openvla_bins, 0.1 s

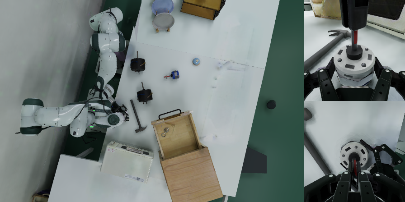R -235 136 1437, 0 6 100, -99 -14 1, 10. L -230 147 1521, 64 74 22, -75 66 -3, 76. Camera 1554, 0 -5 -100

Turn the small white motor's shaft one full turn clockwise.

128 128 128 128 129 149 0 128 128 128 128 128 128 105
